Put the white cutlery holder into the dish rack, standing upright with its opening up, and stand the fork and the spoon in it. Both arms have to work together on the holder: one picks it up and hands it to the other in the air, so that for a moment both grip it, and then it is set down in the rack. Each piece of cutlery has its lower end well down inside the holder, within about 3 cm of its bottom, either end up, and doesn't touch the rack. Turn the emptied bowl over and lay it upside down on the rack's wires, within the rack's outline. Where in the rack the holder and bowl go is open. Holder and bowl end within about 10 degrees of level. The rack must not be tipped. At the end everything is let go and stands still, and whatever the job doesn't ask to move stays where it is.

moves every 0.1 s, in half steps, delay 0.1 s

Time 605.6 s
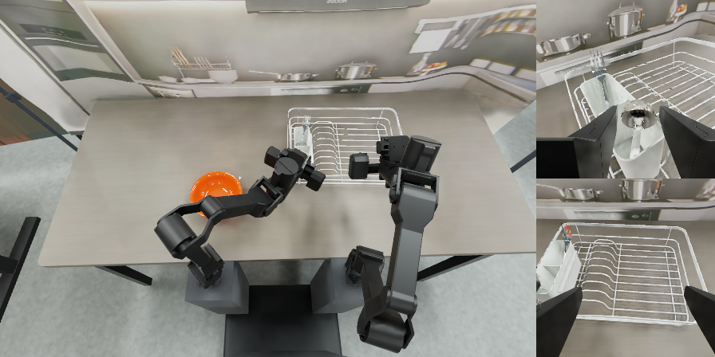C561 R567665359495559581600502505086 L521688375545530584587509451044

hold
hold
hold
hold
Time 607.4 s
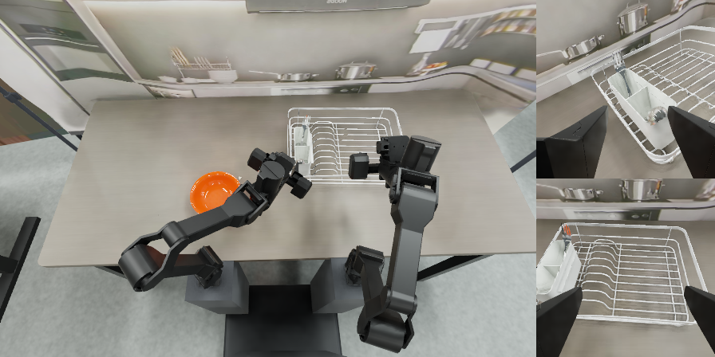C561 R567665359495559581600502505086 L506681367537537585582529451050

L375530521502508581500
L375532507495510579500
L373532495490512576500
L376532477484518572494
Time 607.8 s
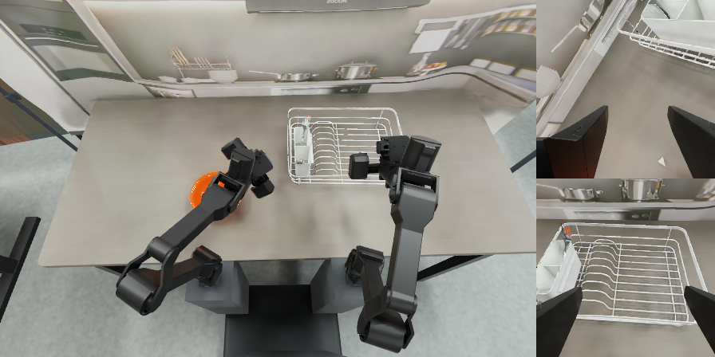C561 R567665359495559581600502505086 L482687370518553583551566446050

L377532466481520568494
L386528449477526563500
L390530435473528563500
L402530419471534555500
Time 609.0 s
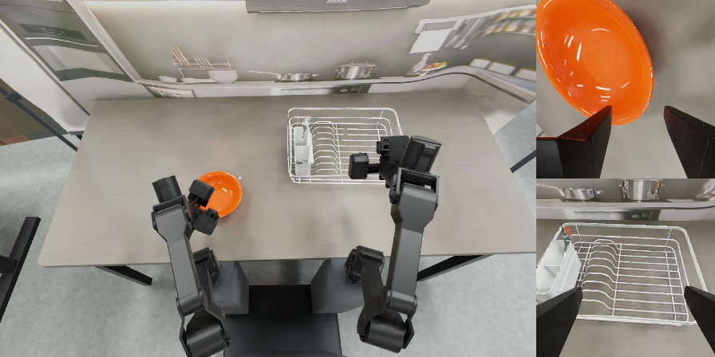C561 R567665359495559581600502505086 L440705334499587550455544423043

hold
hold
L503516503504500499500
L504534505507500496500
L505550511510500493500
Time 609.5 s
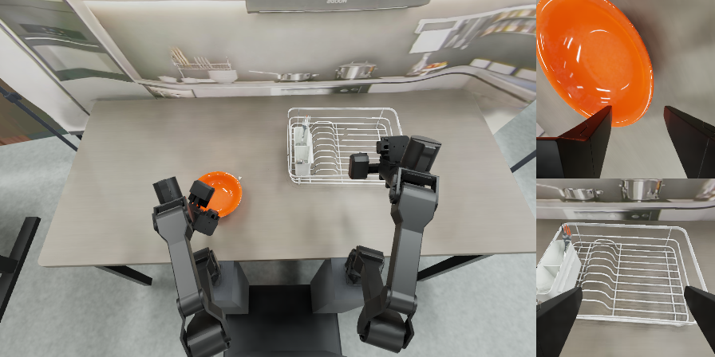C561 R567665359495559581600502505086 L441707334499586551455546423044

L505556515515500493500
L507548515511500495500
L508536514509500495500
L508522512507500496500
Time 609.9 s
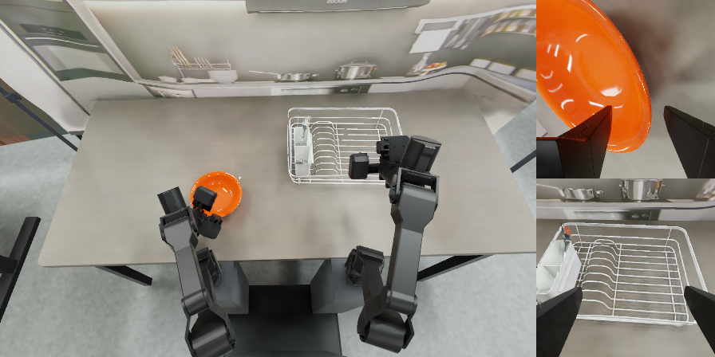C561 R567665359495559581600502505086 L442717337503581558457553427044

L507520508
L503510503501500498460
L501504502499500498460
L498502501500500500470
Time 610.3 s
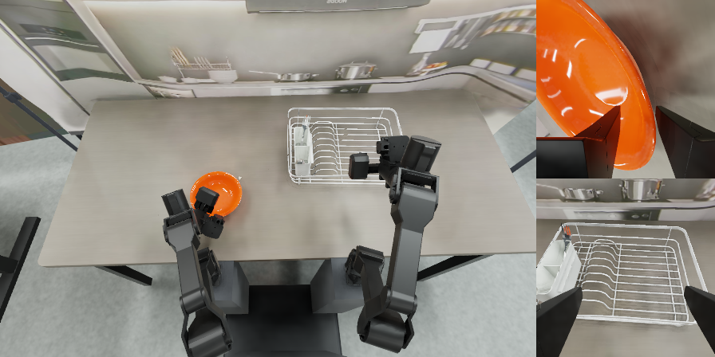C561 R567665359495559581600502505086 L443720338504580560458556429018

L500500500500500500492
hold
hold
hold
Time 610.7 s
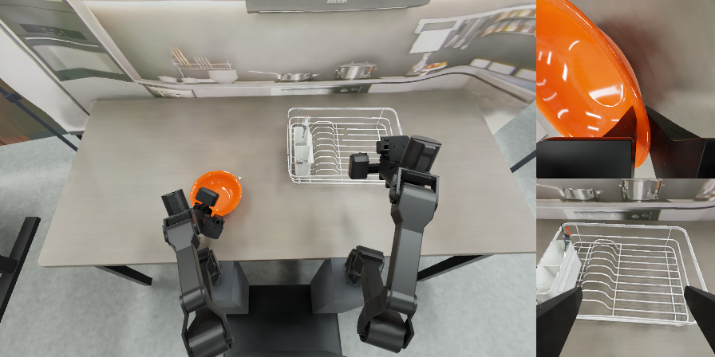C561 R567665359495559581600502505086 L443720338505580560458556428003

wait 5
L500474500
L500448500
L499418504504496499497
L501402510505494496497
L501402546517478480497
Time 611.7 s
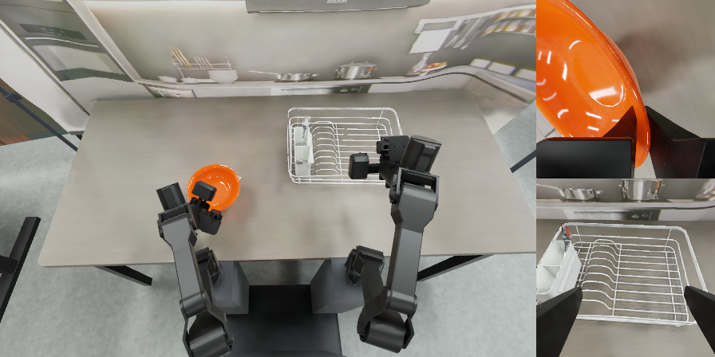C561 R567665359495559581600502505086 L443708339504579561459557429003

L502414577527464467497
R479478513496496514500 L513434597537458449497
R458460525492494528500 L523446604542456439497
R429438541483494541500 L537450595542462426497
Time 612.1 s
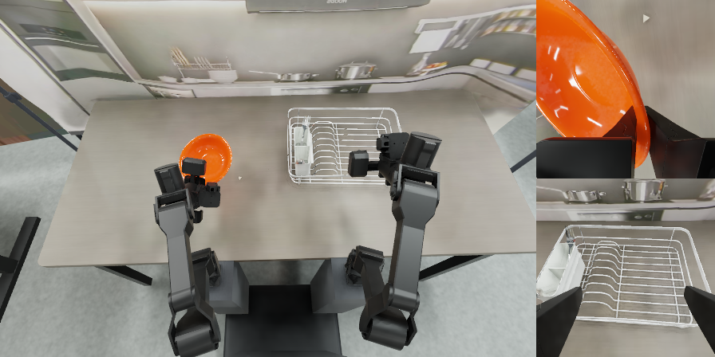C561 R564662361491559580600507506086 L444692355505564576493577436003

R410430548477494549500 L548446588542468418497
R396432548471494550500 L555440571538478411497
R391442546467494550500 L564438560537486407497
R383452540463496545500 L567434540531496403497
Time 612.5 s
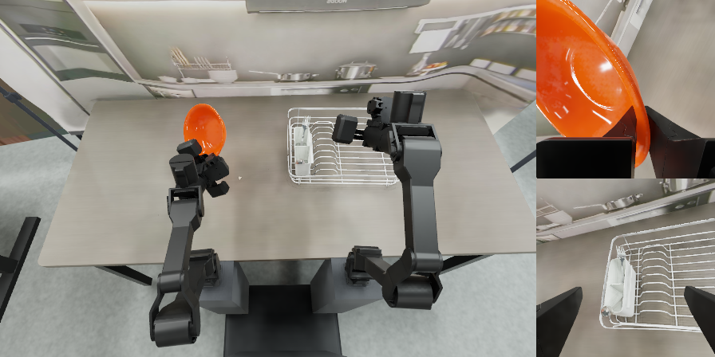C561 R546649370468565569592539506086 L453680372514535593551578463003

R378460533460498541500 L573434526528504400497
R373472522457498536500 L569434508524512401497
R370478512455498532500 L574436494520520400497
R394488503465500523500 L569436479515530404497
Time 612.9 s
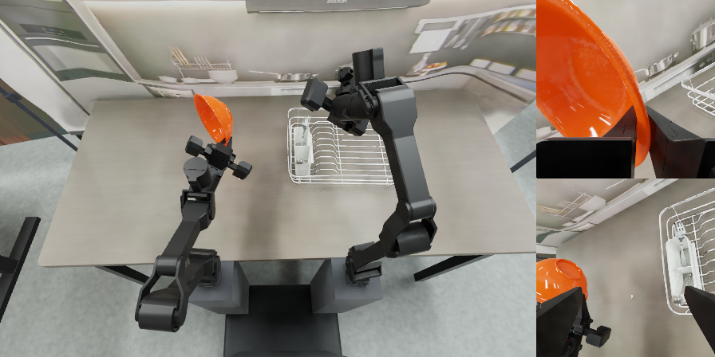C561 R520642376448570549578563492086 L466667376528502596590533472003

R420494497474500516500 L572436468513538404497
R462500499485500507500 L575444452507546412497
R487500500494500502500 L584450439503554420497
L589466435501552448497
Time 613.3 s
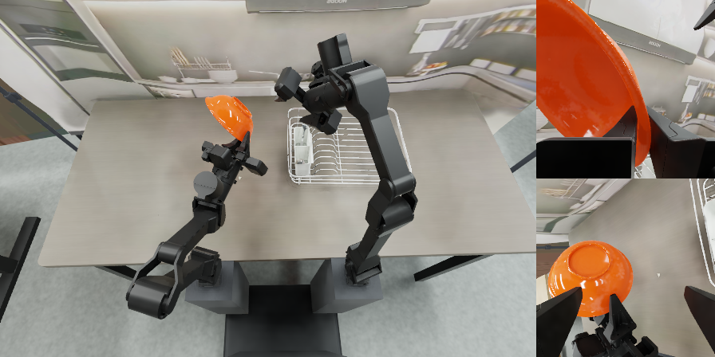C561 R506642376442572538571568482086 L480655370544472586584477450003

L592482437498550467497
L571492451498534488497
L552500465499524496497
L524502484500510500497
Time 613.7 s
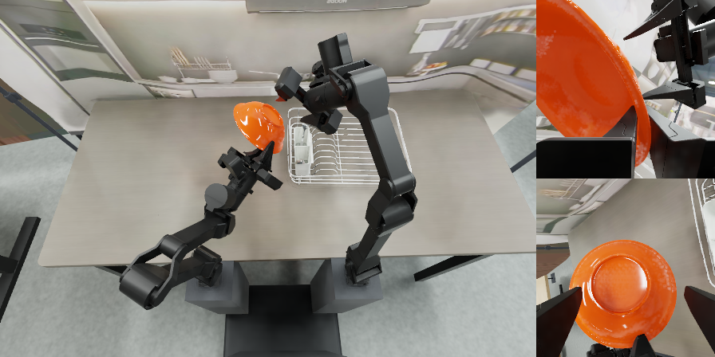C561 R507642376442572538571568481086 L495651359559462571559461430003

L508502493
hold
hold
hold
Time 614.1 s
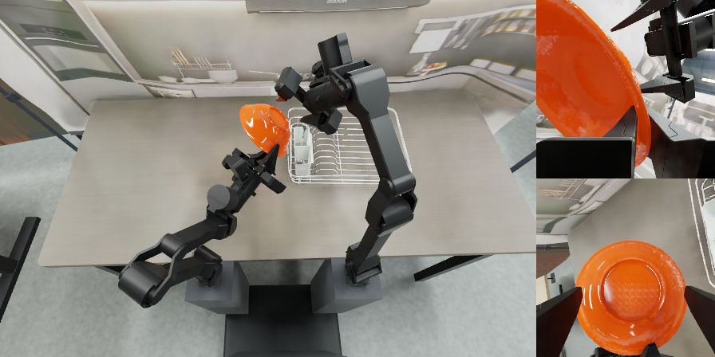C561 R507642376442572538571567481086 L498652358562462569557461428003

hold
R490510503498500501500
R482520501496500499500
R475526501493502498500
R473528502493502498500
R479526500
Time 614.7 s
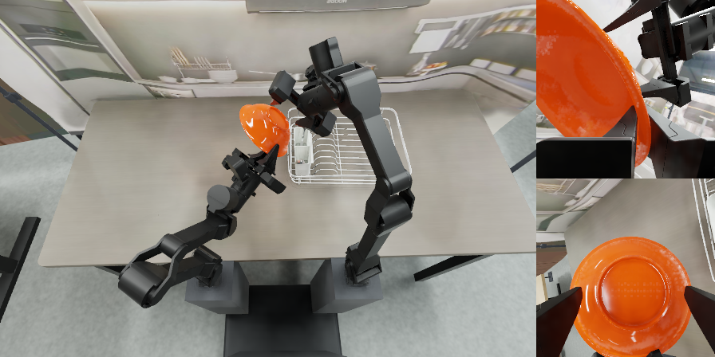C561 R503646376443574536572566480086 L498652358562462569558461428003

R483520499
R489512499
R493508496
R495504497500500500460
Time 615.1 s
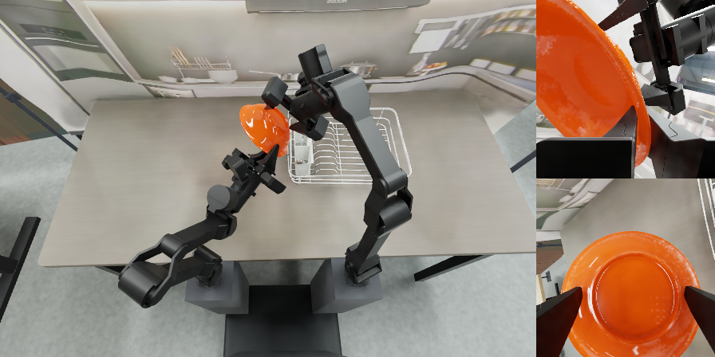C561 R500649376443574535572566479086 L498652358562462569558461428003

R499500498500500500460
R500498500500500500460
R500500500500500500460
R499502498498500501460
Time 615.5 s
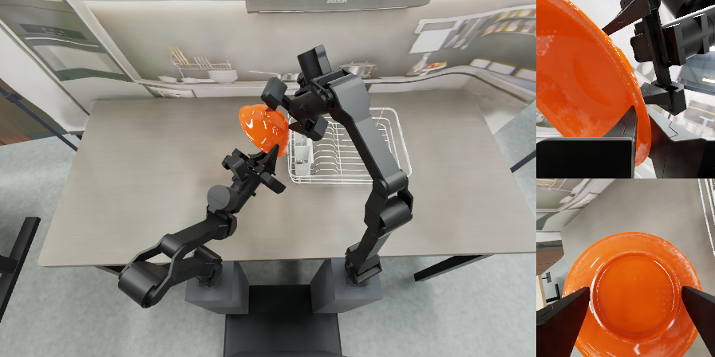C561 R499649376443574536572566479073 L497652358561463570558461428003

R501500498498500501460
hold
hold
hold
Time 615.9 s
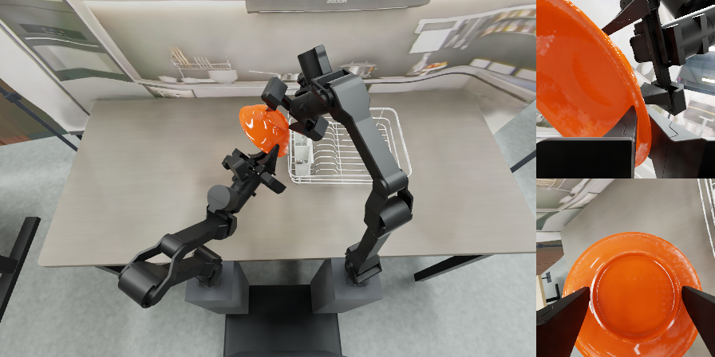C561 R500649376443574536572566479073 L498652358561463569558461428003

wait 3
L500500500500500500533
L501498502500500500533
L500498500500500500526
L500502500498500501505
hold
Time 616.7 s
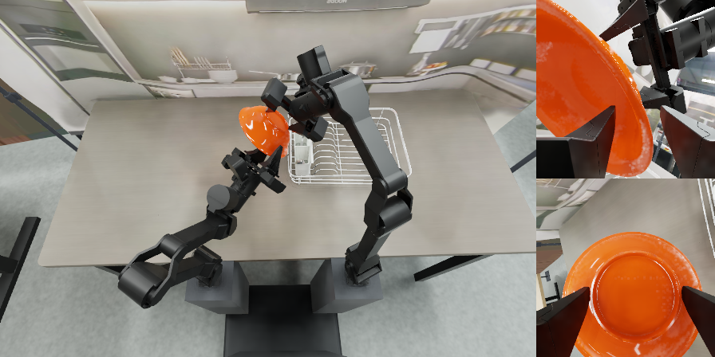C561 R499650375443575534573565478073 L497651358561462569558462428037

hold
hold
L488510487
L477518473
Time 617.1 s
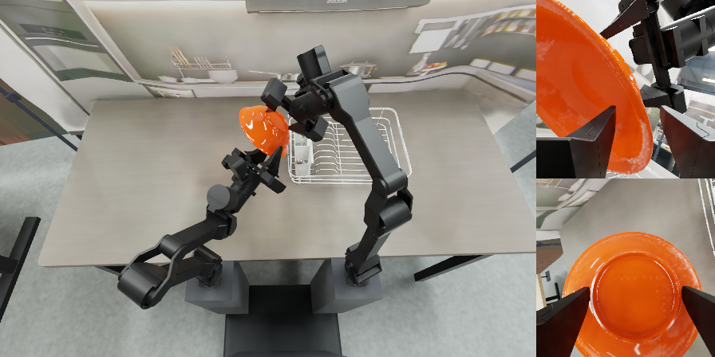C561 R499650375443575535573565478073 L497651357561462569558462428037

L453526468500494500504
L436528469500490500500
L413522503500474500521
L398510537500460500519
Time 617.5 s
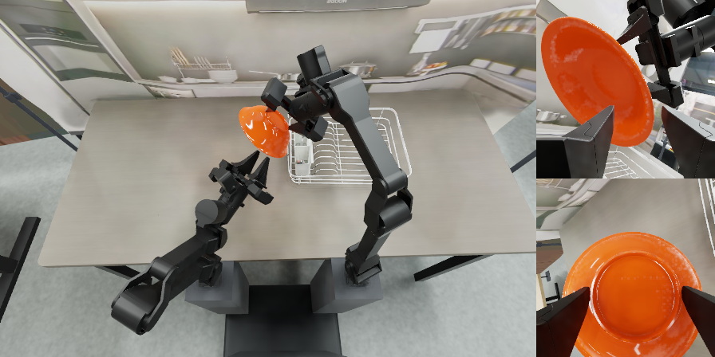C561 R499650375443575535573565478073 L487656352557462573562462431045

R523510520506502492490 L390502544500454500526
R545516539512504486490 L388502536500454500516
R574528559516506478490 L408502522500462500517
R592534568517506472490 L431502513500472500507
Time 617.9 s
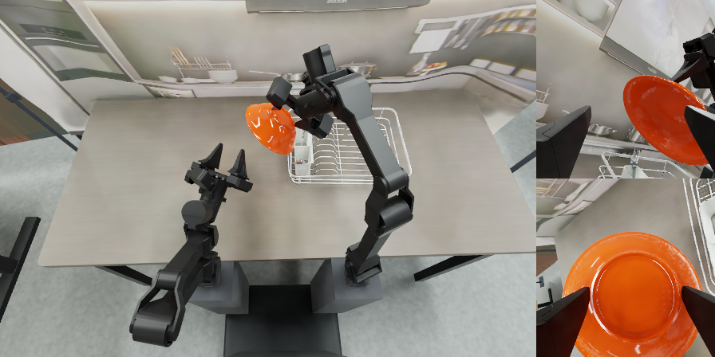C561 R506652380448576540576562480073 L465657359533462586579461453079

R606538566513506469490 L466500506500486500506
R608536561513504469490 L488502502
R611536550512504469490
R614536545509506468490
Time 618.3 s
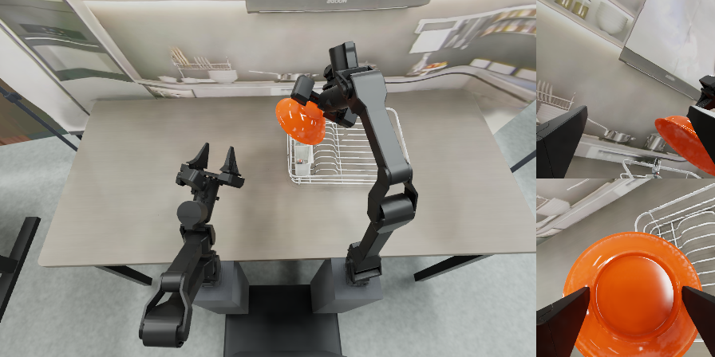C561 R527659393466580549587547483073 L459657360525462589583462460086

R618536537507504467490
R620536530502504466490
R623536521500504466490
R621536513498504467490
